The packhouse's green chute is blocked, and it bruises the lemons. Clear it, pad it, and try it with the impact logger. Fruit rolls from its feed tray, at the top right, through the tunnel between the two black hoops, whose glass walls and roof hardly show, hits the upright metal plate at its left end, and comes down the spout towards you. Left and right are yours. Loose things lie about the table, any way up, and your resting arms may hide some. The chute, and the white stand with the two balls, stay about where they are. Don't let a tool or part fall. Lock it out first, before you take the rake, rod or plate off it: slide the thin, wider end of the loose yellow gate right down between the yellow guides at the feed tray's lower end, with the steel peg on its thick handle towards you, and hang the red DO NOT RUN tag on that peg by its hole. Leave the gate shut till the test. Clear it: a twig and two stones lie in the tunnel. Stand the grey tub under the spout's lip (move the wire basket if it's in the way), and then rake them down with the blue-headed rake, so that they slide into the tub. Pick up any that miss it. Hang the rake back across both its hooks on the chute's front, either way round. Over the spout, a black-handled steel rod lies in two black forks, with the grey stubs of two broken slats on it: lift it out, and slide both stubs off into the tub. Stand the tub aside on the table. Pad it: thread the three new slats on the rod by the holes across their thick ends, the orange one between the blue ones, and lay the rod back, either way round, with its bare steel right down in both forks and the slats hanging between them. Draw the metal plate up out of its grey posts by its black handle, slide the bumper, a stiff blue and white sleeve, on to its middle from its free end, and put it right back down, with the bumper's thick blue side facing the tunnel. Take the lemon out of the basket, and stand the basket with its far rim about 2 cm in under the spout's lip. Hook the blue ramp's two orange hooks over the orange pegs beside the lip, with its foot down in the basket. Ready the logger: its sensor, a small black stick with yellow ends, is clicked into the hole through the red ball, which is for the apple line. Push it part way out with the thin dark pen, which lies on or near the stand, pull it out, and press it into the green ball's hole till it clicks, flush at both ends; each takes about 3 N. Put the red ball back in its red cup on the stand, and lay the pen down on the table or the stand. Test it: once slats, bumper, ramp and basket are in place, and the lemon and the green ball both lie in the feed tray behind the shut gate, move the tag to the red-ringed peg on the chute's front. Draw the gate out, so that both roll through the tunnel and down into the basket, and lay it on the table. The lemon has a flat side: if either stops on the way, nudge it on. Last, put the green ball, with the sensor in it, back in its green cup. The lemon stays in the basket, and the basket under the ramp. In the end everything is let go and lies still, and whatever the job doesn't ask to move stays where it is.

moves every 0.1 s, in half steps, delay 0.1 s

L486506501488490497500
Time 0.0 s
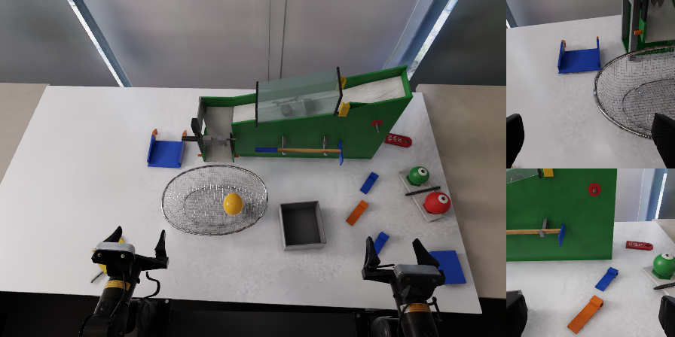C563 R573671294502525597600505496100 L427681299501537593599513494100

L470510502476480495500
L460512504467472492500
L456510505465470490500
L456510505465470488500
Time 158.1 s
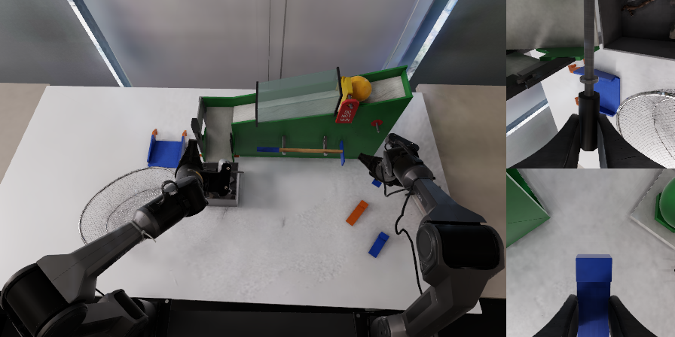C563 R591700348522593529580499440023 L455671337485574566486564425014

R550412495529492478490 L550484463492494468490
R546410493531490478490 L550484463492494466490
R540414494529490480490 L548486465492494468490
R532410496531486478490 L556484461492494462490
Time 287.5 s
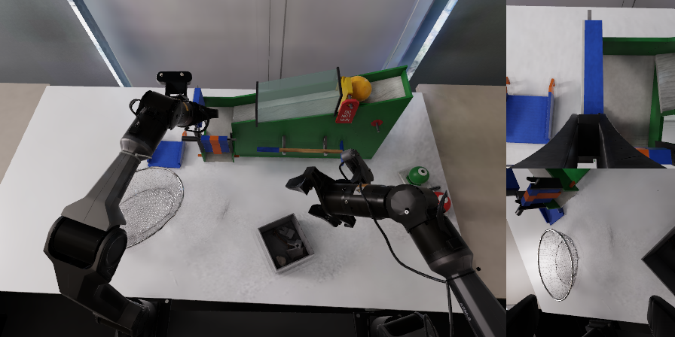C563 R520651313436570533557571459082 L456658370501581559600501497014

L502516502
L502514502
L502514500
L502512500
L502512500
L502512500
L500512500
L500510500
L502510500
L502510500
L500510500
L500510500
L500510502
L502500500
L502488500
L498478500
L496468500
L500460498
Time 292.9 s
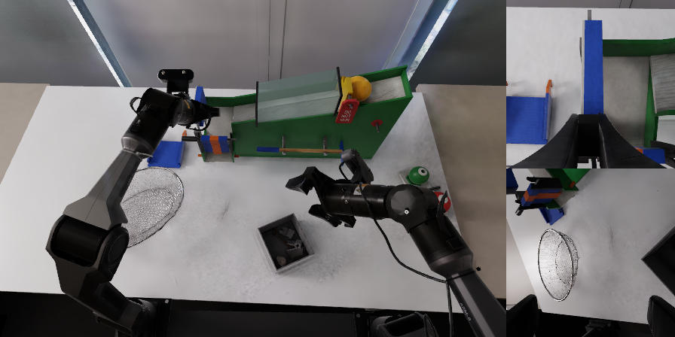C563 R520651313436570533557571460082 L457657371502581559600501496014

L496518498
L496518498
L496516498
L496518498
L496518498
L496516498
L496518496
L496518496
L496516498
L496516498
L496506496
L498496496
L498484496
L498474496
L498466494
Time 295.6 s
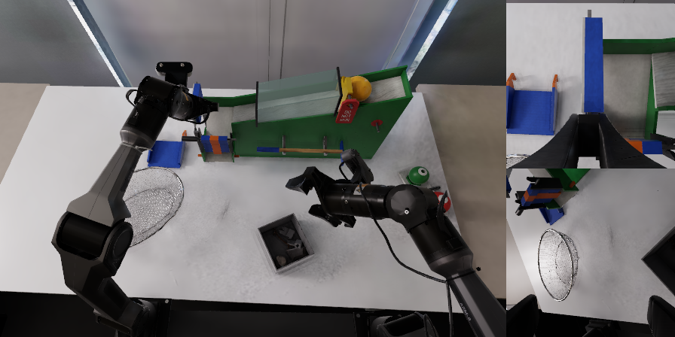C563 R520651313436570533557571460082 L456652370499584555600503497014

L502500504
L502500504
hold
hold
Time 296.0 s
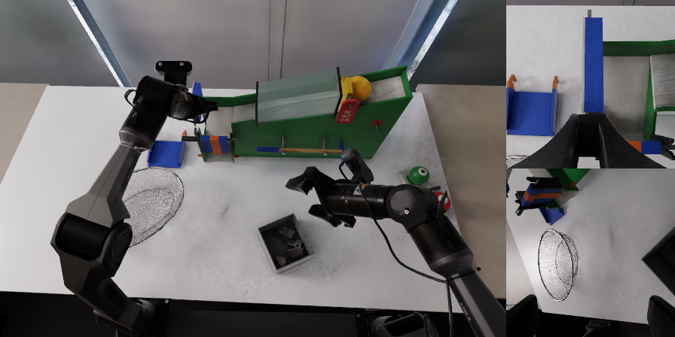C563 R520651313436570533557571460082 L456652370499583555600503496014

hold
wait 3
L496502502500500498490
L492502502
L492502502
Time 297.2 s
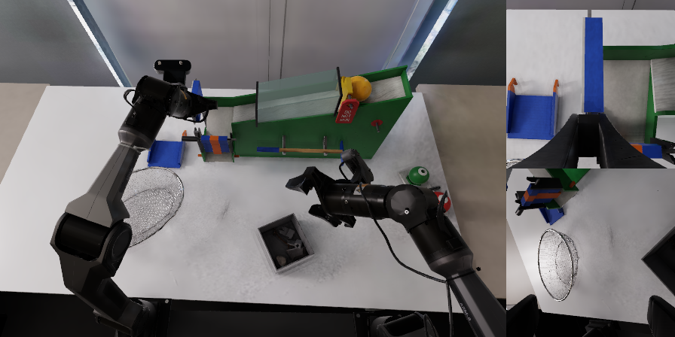C563 R520651313436570533557571460082 L456651371500583556600503496014

L498504498
hold
hold
hold
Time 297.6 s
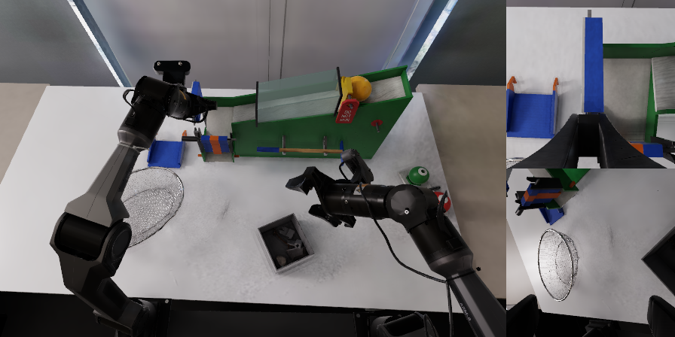C563 R520651313436570533557571460082 L456652371500583556600503496014

hold
L502506500
L504516502500500498490
L504522502
L502524502
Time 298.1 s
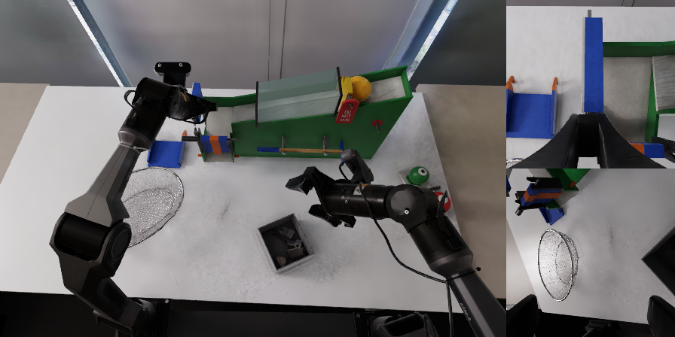C563 R520651313436570533557571460082 L456654371500583555600502496014

L502522500
L504518500
L504514500
L504514500
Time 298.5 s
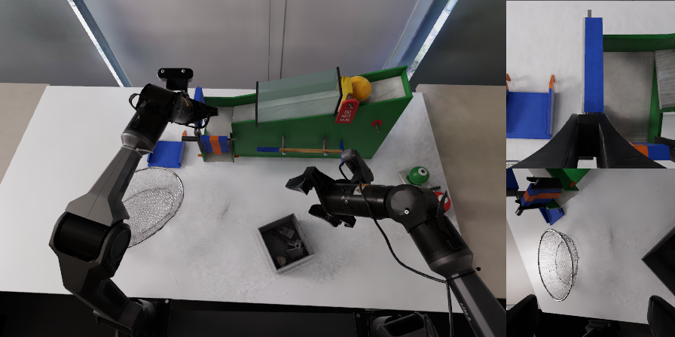C563 R520651313436570533557571460082 L456658370501583555600502496014

L504514500
L502516500
L502510500
L502504500
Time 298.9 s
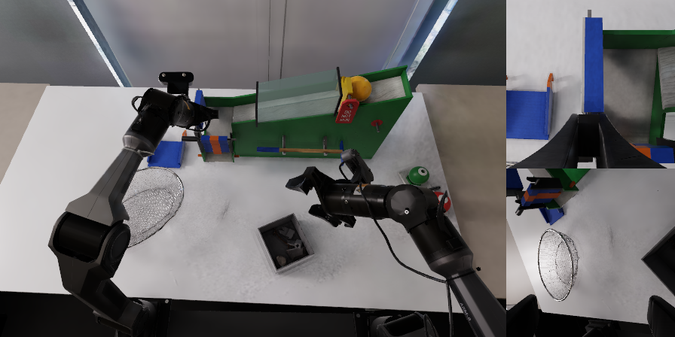C563 R520651313436570533557571460082 L456661370501584555600502496014

hold
hold
hold
L502512500
L502524500
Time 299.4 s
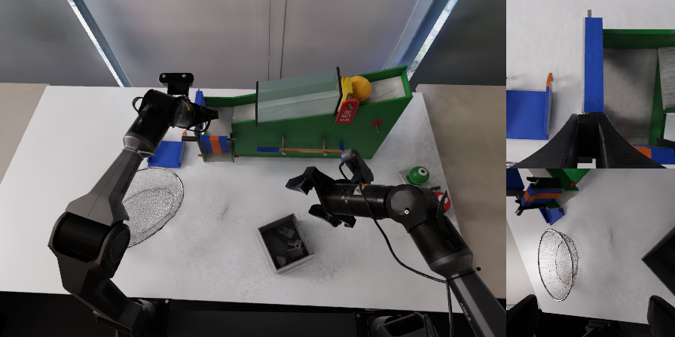C563 R520651313436570533557571460082 L456661370501583555600501497014

L502528502
L502526502
L502522502
L502522502
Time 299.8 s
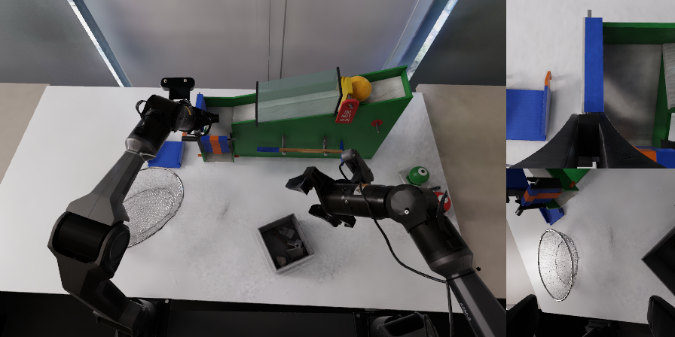C563 R520651313436570533557571460082 L456665370501583556600501497014

L502522500
L502522500
L502522500
L502520502
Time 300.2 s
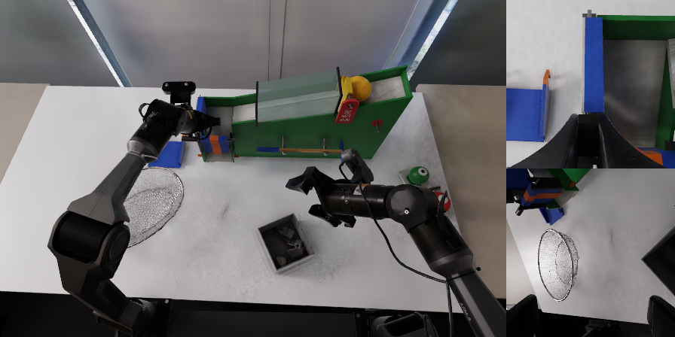C563 R520651313436570533557571460082 L456668370501583556600501497014

L502514502
L502510502
L502508500
L502508500
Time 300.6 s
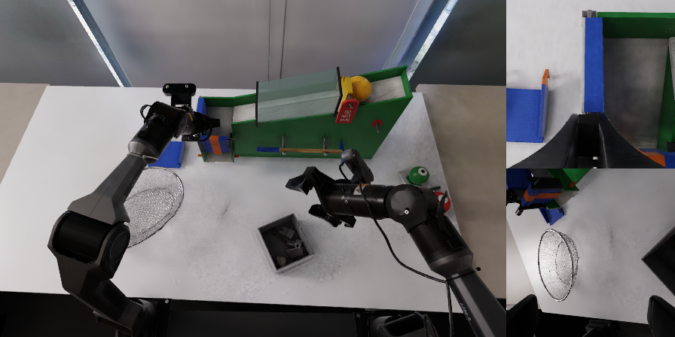C563 R520651313436570533557571460082 L456669370501583556600501497014

L502508500
L502508500
L502508500
L502508500
L500506500
L500504500
L500504500
L500504500
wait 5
L500502500500502500516
L500502500500502500516
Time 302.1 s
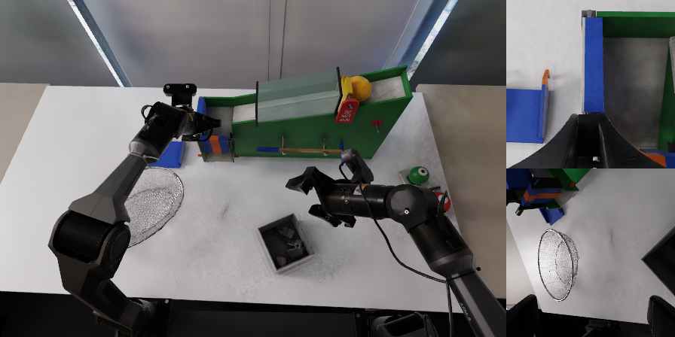C563 R520651313436570533557571460082 L456669370501583556600501497017

L500502500500500500512
hold
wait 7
L499468476
L497440454498502500500
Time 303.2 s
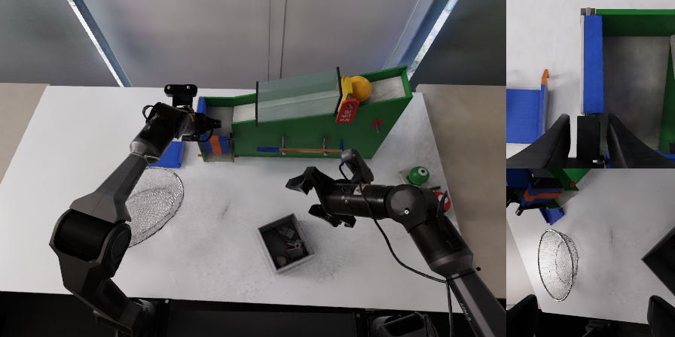C563 R520651313436570533557571460082 L456669370501583556600502496029

L486454433494510506500
L477482421489518511500
L475508425487520513500
L472528428483522515500
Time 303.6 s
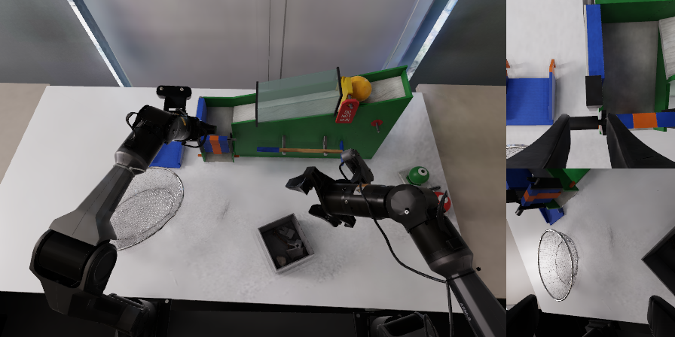C563 R520651313436570533557571460082 L454663359502585553599505488029

L468536428483524517500
L468536430483524517500
L470536428483524517500
L468536426483526517500
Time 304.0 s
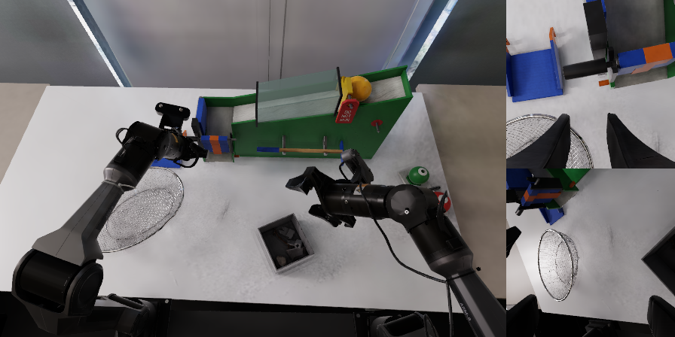C563 R520651313436570533557571460082 L449668347500589545596512475029

L470534430483524515500
L468536430483524515500
L468536428483524517500
L470536430483524515500
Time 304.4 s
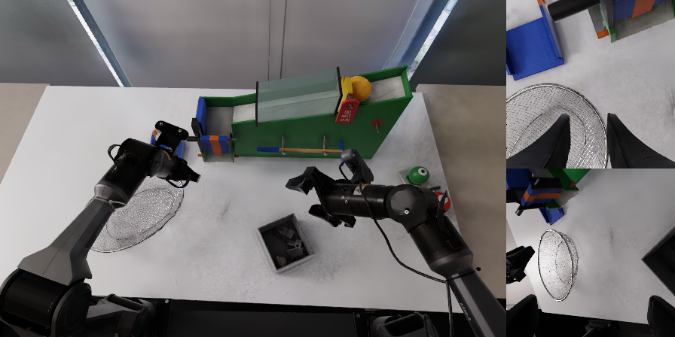C563 R520651313436570533557571460082 L444674335499593538590518460029

L468536428483526517500
L466536426483526517500
L468534428483524517500
L468536428483524517500
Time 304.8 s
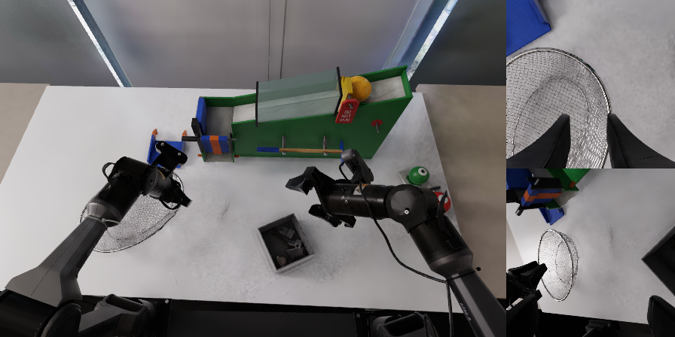C563 R520651313436570533557571460082 L440680323496595530582520446029

L468534428483526517500
L468532432483526517500
L475522451489518513500
L478518461491514513500
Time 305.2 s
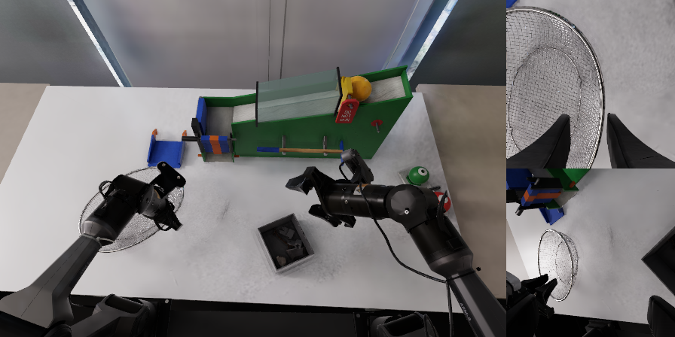C563 R520651313436570533557571460082 L435685311492597523572522434029

L480516465491512511500
L482516465491512511500
L484516467490512509500
L486512473492510508500
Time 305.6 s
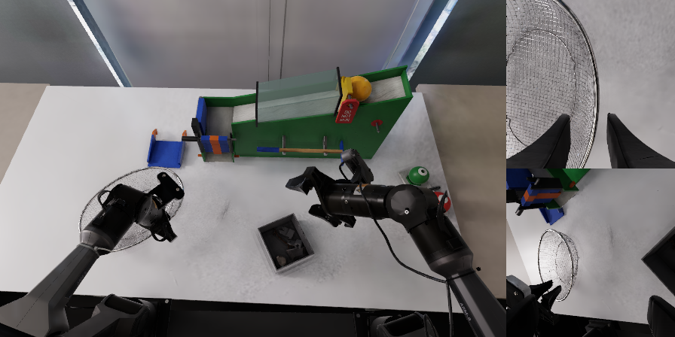C563 R520651313436570533557571460082 L433687307490597521568522430029

L489510477492510508500
L489510479494508506500
L489510479494508506500
L489510479494508506500
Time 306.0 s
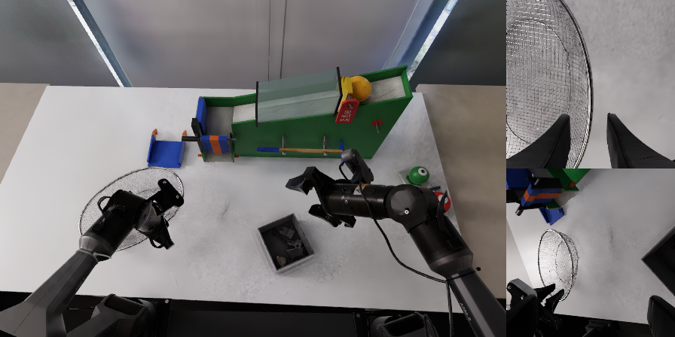C563 R520651313436570533557571460082 L432688304489598519565522427029

L489508483494506506500
L491504488494504506500
L494502492496504504500
L496502494
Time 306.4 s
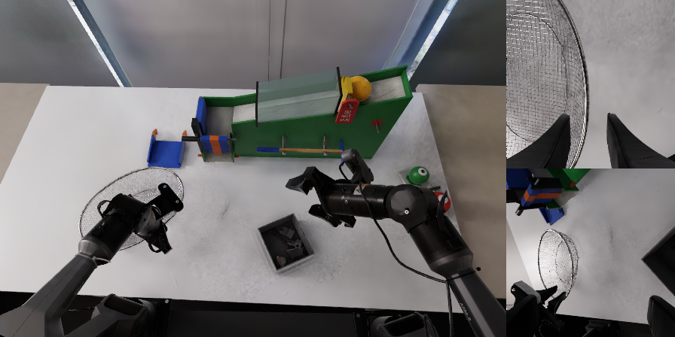C563 R520651313436570533557571460082 L431689303488597519563522425029

L496502494
L496502494
L496502494
L496500496
hold
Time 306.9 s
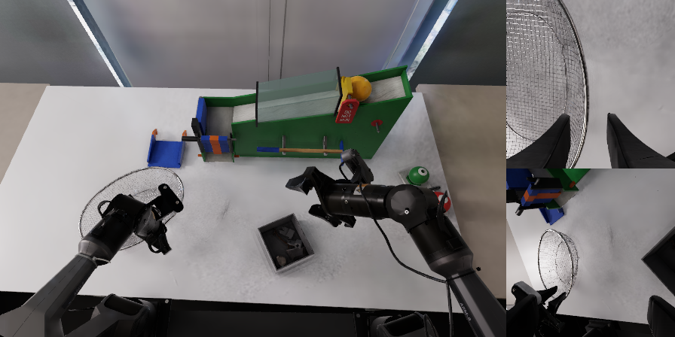C563 R520651313436570533557571460082 L431689302487598518562522425029

hold
hold
hold
L494528506500496500500
L491550513
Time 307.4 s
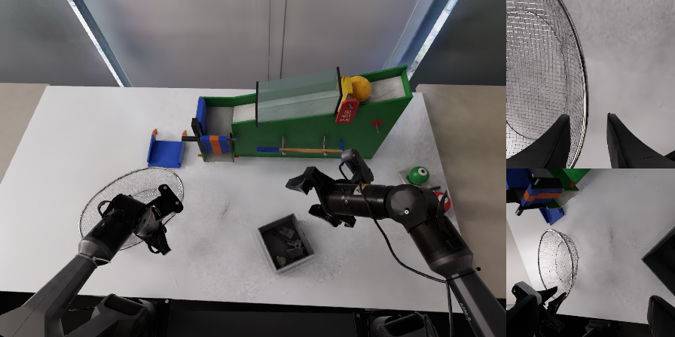C563 R520651313436570533557571460082 L430689302486598517561522424029

L493554514
L493552518502496500500
L495544516502494498500
L495542514502494498500
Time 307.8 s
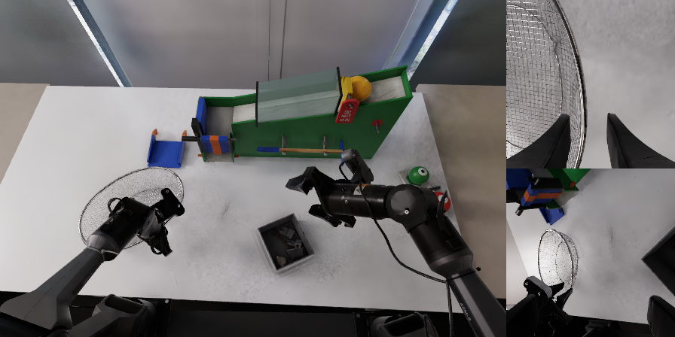C563 R520651313436570533557571460082 L429698303486598516562521424029

L497534512
L499526512
L499522510
L496520508
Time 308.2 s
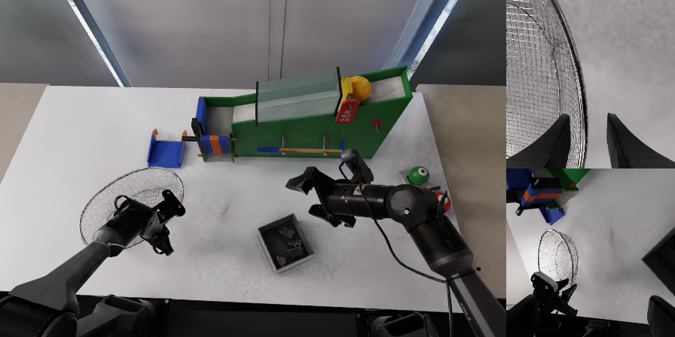C563 R520651313436570533557571460082 L429702304486598516562521425029

L496520508
L496522508
L498522508
L498516506
